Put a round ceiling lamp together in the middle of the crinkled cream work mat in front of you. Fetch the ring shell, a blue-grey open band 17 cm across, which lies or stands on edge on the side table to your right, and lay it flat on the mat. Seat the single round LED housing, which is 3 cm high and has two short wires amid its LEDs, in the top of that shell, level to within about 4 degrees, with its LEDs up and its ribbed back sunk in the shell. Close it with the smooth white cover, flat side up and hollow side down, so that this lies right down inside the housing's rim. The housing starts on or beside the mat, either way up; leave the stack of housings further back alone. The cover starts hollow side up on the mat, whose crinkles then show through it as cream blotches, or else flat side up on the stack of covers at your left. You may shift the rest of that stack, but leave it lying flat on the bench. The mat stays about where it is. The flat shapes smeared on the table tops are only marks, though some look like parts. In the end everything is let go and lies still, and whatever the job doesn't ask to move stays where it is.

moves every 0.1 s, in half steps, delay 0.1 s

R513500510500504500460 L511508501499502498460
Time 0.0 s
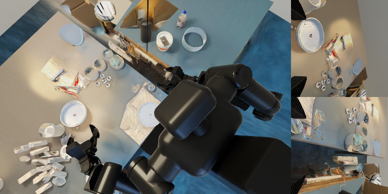C578 R524750334431561538550502587106e636674270 L414711247453556569583502555105e509702171

R526500522499508498460 L525514502497506500460
R557504544497518497460e520476515 L552530506496512498460
R579504562495526497460e524468516 L573544507495514497460
R601506578495530494473 L596558506491518495463
R611504587496534493484 L609564509489522493473e563436432
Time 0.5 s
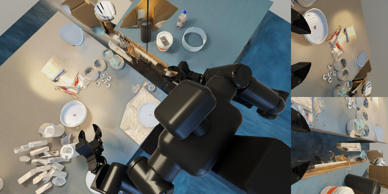C578 R539751346439564547564505576048e639670271 L428718249461559571589504546046e519696164

R618506589496536493494e515474506 L614568509489524493486e554426427
R618504589495536494500e521476522 L616570505488524495495
R617504588495532494500 L617570507489522493500
R618504587496534493500 L619570508489522493500
R619504588496536493500 L619570508489524493500e500442453
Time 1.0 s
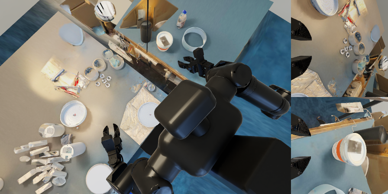C578 R566752365458569559584505554042e641666271 L452733252475566571596505529032e530682152

R615502586495536494500e512496534 L620568510488524492500e487452459
R617500588496538495500e516494544 L620568507488524492500
R617502585496536493500 L621564512491524492500
R613502578495534494500 L610562508492522494500
R605500577496532495500 L601554510492520494500
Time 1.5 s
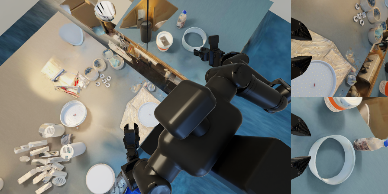C578 R596754386483575564597503523042e643667278 L481749254492573568600503508032e527673144

R589500567499526496500 L582544505493516495500
R569498552497522497500e502506537 L563534507495514497500
R546500534497516497500e503500529 L544524506496510498500
R530498524499508498500 L528514506
R515500511 L514508501
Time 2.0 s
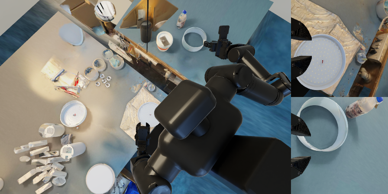C578 R614755398498577564600500503042e643670285 L497759255502576564600500496032e524674143

R505498506 L506502501
hold
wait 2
R497504515 L493504511
R499508530 L488508520
R499516555 L473516543
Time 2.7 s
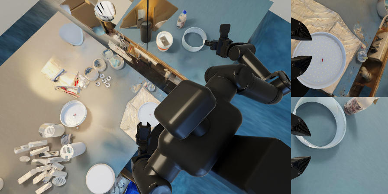C578 R616755402499577564600500502042e642671289 L498760257503577564600500496032e523676145

R500524572 L465524558
R497526572 L458522566
R498526561 L460522564
R499534543 L468526552
R500540534 L476530540500502500500
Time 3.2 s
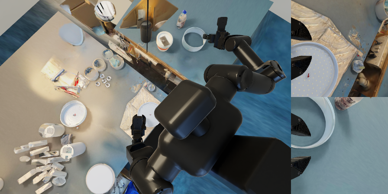C578 R616762418499577564600500502042e639676303 L489766271502576564600500496032e518691156

R498548517 L486538527
R498548510 L491540520
R497542503 L497534513
R497532503 L499526506
R498516501 L500512503
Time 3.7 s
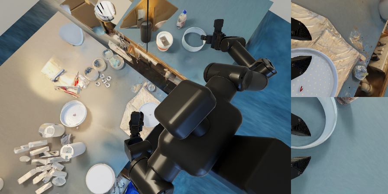C578 R616772421499577564600500502042e635680308 L487775275503577564600500495032e515696162

R498504501
L500498503
hold
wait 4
R500500500502500499460 L501500502500500500468
R500500500502500499460 L498500501500500500468
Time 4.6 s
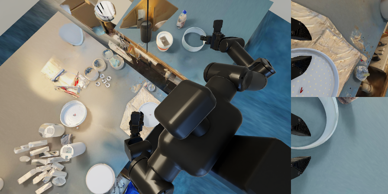C578 R616773421499577564600500502037e634681309 L487776276503577564600500495027e515697163

R499500498500500500469 L498500501500500500478
R500500500500500500488
R502500499500500500491
R502500499500500500491
R500500500500500500491
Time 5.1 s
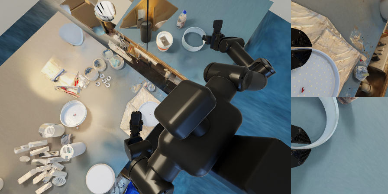C578 R616773421499577564600500502010e635680308 L487776276503577564600500495004e515697163

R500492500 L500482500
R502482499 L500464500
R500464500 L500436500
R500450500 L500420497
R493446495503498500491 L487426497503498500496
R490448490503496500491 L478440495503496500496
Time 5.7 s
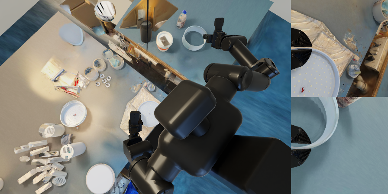C578 R615766420498577564600500502010e637678307 L486763275503577564600500495004e515696161

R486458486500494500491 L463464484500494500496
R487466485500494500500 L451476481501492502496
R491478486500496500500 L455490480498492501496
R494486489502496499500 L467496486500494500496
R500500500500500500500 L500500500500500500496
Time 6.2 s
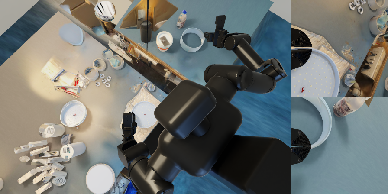C578 R611757417495576564600501507000e640674303 L476756272499577564600500501004e514695160

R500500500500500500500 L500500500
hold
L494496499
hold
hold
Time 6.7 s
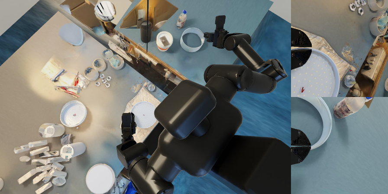C578 R611757417495576564600501507000e640674303 L476756271499577564600500501004e513695160

R500500500500500500540
R500500500500500500540
R500500500500500500533
R500500500500500500515
R500500500500500500505
hold
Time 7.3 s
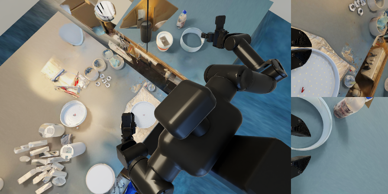C578 R611757416495576564600501507040e640674303 L476756271499577564600500501004e513695160

hold
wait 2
R505512509
R508524516499504498500
R507540518
R501548517
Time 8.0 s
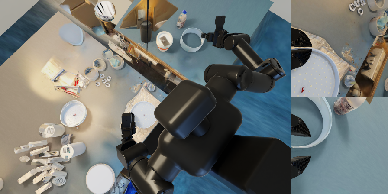C578 R613761419497576564600500505041e639676305 L476756271499577564600500501004e513695160

R499552508
R497550505
R495540504
R497530503
R498514504
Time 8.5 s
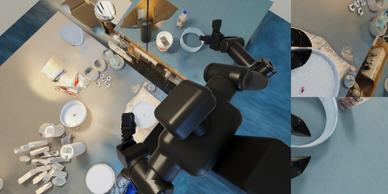C578 R613771420497577564600500505041e635680308 L476756271499577564600500501004e513695160

R498506501
hold
hold
hold
R498500501500500500460
R498500501500500500460
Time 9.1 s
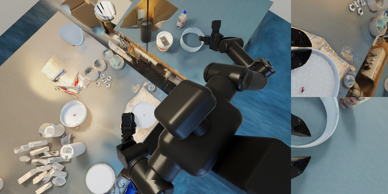C578 R613773421497577564600500505029e634681309 L476756271499577564600500501004e513695160

R498500501500500500471
R500500500500502500490
R500500500500502500495
R500500500500500500495
R500500500500500500495
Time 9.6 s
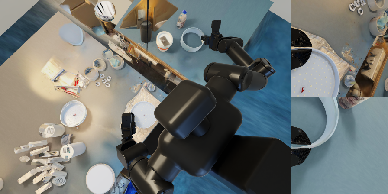C578 R613773421497577564600500505006e634680309 L476756271499577564600500501004e513695160

R499488498
R500474500
R499450498
R496436495501498502495
R491436486503494500495
R492446478502492499495
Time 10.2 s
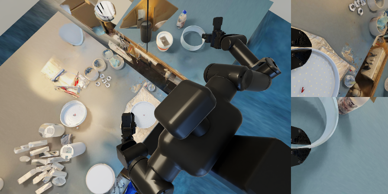C578 R611763419496577564600500506006e637677306 L476756271499577564600500501004e513695160

R492464478500494500495
R497474487
R498488494
R500494500
R501496502
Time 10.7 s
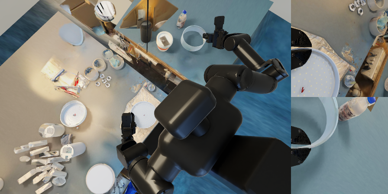C578 R609757415494577564600500510006e641673302 L476756271499577564600500501004e513695160

R501496502
R501496502
R501496502
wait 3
R492500484500494500495 L493500498502498499496
R485500469500490500495 L485500494502496499496
R466502434500480500495 L469502487500492500496
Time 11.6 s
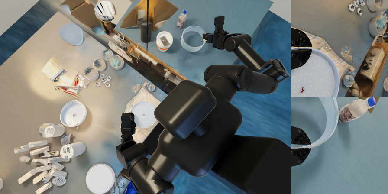C578 R608756413492577564599500512006e641672300 L475755271499577564600500501004e513695160

R449504407500472500495 L458502483500492500496
R433510384497468500495 L441502476498490501496
R422508380499466498495 L429502470498488501496
R404506384498466501495 L418500469500486500496
R395506389498466501495 L411500467501484502496
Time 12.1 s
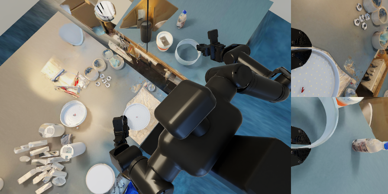C578 R593757389477576560593499537006e645665289 L462756266495577564600499509004e513695160

R386504402498466501495 L408500467500484503496
R380504408497468503495 L410500466500484500496
R371502422498470501495 L415498469501484502496
R365504430497470500495 L419498471500486503496
R358500444498470501495 L434498477500488500496
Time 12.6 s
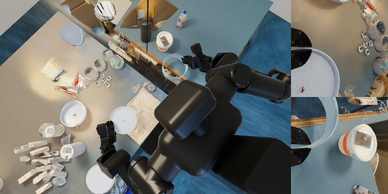C578 R560758366460577549577499564006e644667291 L440756257486576563597499523004e509697162

R356496451500472503495e465564555 L441498479500490500496
R352496453500472503495e453574557 L452500483500492500496
R350494453501472504495 L459500485501492502496
R355494446501470504495 L472498492
R361498436500468503495 L482500494
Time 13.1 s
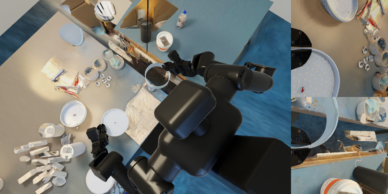C578 R529758354450577539561499579006e635680304 L429756253482576562596500529004e506698164

R378500422500468503495 L489498499
R391500411500468503495 L493500498
R412506391500466500495 L496500501
R423508379501464502495
R442510364498462501495
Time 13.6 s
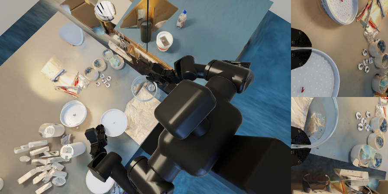C578 R500759329440577522533499594006e619693314 L428756252481576562596500530004e505698164

R456512355497464500495
R467510366498468501495
R472508378498470501495
R480512407498476501495
R483514429498482501495
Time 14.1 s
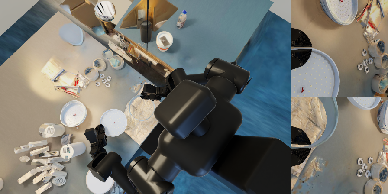C578 R493762301436577506509499600006e612698314 L427756252481576562596500530004e505698164

R489530455500488500495e484512490
R492540465499492498495
R499542483
R498534491
R499518496
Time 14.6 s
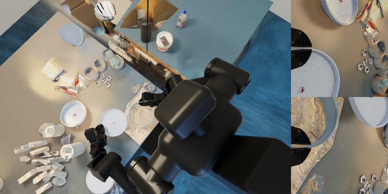C578 R491771292436577501501500600006e608700313 L427756252481576562596500530004e505699164

R501504494
R502502496
R500502497
R500502497
R500502497
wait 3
R502502499500500500537
R502502499500500500537
R500500500500500500529
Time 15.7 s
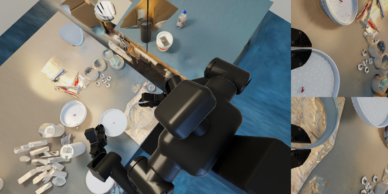C578 R491771292436577501501500600021e608700313 L427756252481576562595500530004e505699164

R500500500500500500512
hold
hold
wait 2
R500480500
R500462500
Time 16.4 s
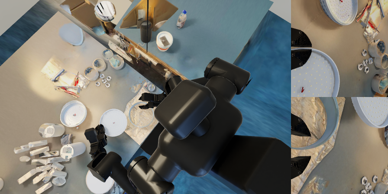C578 R491771291436577501501500600041e608700313 L427756252481576562595500530004e505699164

R498442504
R501432507
R507442518499502506500 L514500501
R514458527500502510500 L528500506
R538478546502502512500 L561502512
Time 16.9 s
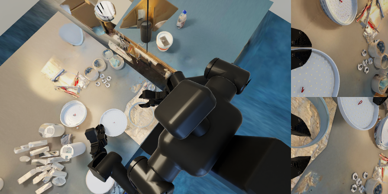C578 R492758293434575500501500600041e612697314 L429755253480576562595500530004e507698164

R551484562501502514500 L585504515
R576490585503504516500 L605506520
R587488596502506522500 L608506517499500498496
R583498587503504516500e569388534 L594504516
R573504569502502509500e544416518 L580504515e532478482
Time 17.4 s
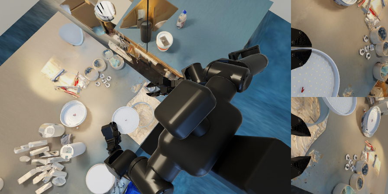C578 R506751311421562503504501600041e631675326 L449756257480576562595501531004e520695162

R549500550501504507500 L553502508e514482483
R535502533501502504500 L539502504
R517502514 L518500503
R506502508 L507500502
hold
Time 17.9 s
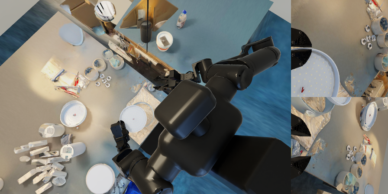C578 R515751320418558504506500600041e637664328 L459757258481576562595500530004e525692159

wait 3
L515500509
L527500514
L547500526
L558502533
L554506531e498500501
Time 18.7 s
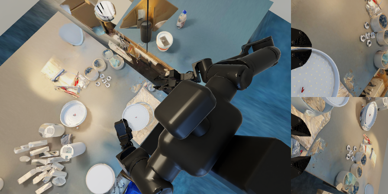C578 R515751321418558505506500600041e637664328 L466757263479576561595501531004e527692160

L539510522e490502498
L522518511
L514524507
L504522502
L501518502
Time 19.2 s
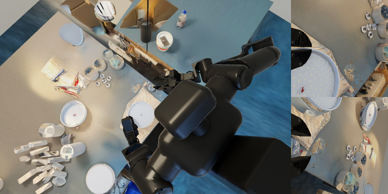C578 R515751321418558505506500600041e637664328 L472761266480576562595500530004e527691160

L500510503e486504499
L498504501e485504497
hold
hold
hold
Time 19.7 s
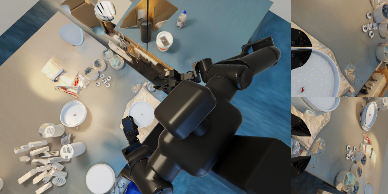C578 R515751321418558505506500600041e637664328 L472762266480576562595500530004e526692160

L499502498497502500540
L499502498497502500540
L498500501500500500540
L500500500500500500526
L502502499500500500514
L502502499500500500506
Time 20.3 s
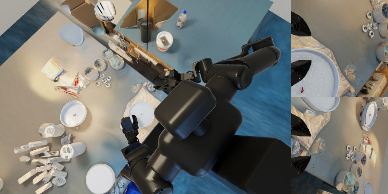C578 R515751321418558505506500600041e637664328 L472762267481576562596500530051e525692160

L500502497
hold
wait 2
L500482500
L500462500
L497450497500498500500
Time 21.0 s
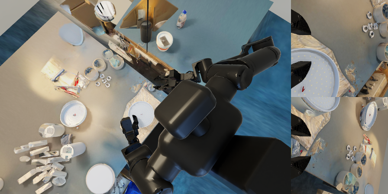C578 R515751321418558505506500600041e637664328 L472760266481577561595500530055e526692159

L496448493
L492462478500492500500
L488478463500484500500
L481496427499472498500
L475500404500464497500e579434479
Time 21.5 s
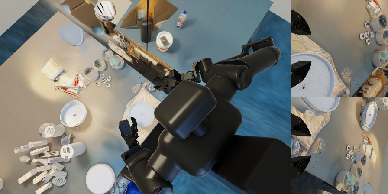C578 R515751321418558505506500600041e637664328 L470752260476577559592500538055e531687158

L468508373496454495500e587420483
L461508356495448497500
L460508348496446498500
L460508348495446497500e562440516
L460508348495446497500e523448487
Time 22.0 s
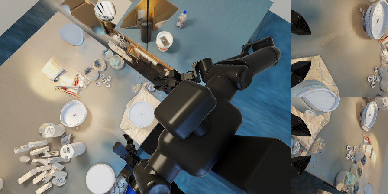C578 R515751321418558505506500600041e637664328 L461753228455578543567497574055e553671159

L458506348494448499500
L462508347493448498500
L462506350495446497500e495478481
L461504358496450498500e489488483
L463504364496454498500
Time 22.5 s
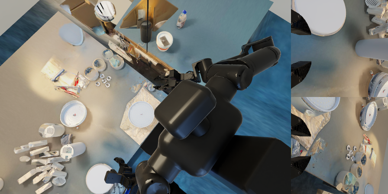C578 R515751321418558505506500600041e637664328 L450755187443581513519498598055e555662155

L468502389496460498500
L471500412497468500500e484508490
L480500444498480501500e481496480
L487500462497488500500
L496500483500494500500
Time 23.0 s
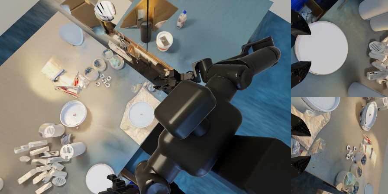C578 R515751321418558505506500600041e637664328 L445755167443582497495500600055e553663154

L496498495e494494492
L497500503e494494492
hold
hold
hold
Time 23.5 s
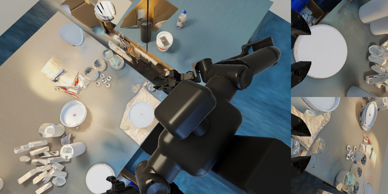C578 R515751321418558505506500600041e637664328 L444755166442582496493501600055e551663152

hold
L482504500
L463510499
L419516499e416534458
L389524498e387546454
L367528499
L361534498
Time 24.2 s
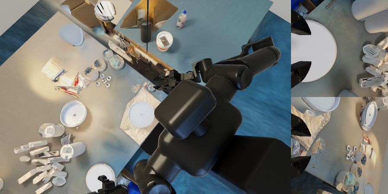C578 R515751321418558505506500600041e637664328 L427760165443582496493501600055e535670146

L372526499
L395522501
L426522501
L446520503
L473532502
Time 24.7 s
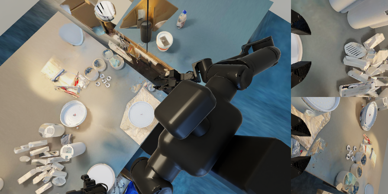C578 R515751321418558505506500600041e637664328 L400767164443582496493500600055e511681146

L487540503
L508536504
L517522504
L538510505e533506509
L555504504e551500505
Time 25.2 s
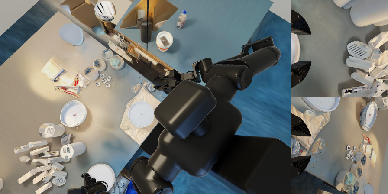C578 R515751321418558505506500600041e637664328 L401774165442582496493500600055e509684147

L547498503
L531494500
L506468498
L495448497
L493444498494504502500
